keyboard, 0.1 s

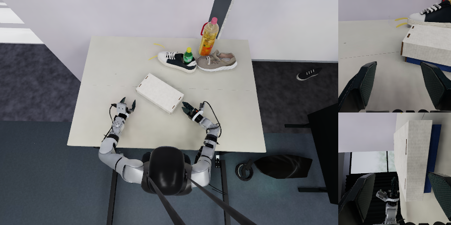R 101 927 361, -71 7 70, 6 100 -5, 69. L -221 939 401, 26 12 96, 96 -1 -27, 60. Camera 1000, 2 95 33, 100 -2 0

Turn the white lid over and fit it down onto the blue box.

R> d2 r6 s1
